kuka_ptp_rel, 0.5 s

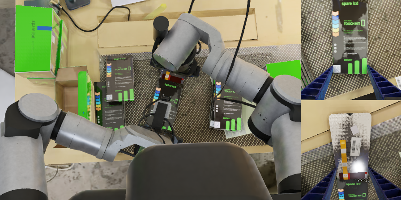R joints -60 -20 57 -66 -52 81 -19, 388 -64 16, 5 -2 -100, -32 -95 0, 72. L joints -60 24 -96 -115 24 84 -9, 216 -6 16, 35 -11 -93, -31 -95 0, 78. Camera 133 20 1135, 15 -1 -99, -6 -100 0

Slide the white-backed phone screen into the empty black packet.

R: PTP_REL {A1 0.61, A2 -0.27, A3 0.30, A4 -1.98, A5 0.41, A6 0.53, A7 1.38}
R: GRIP(55.3)
L: GRIP(59.9)
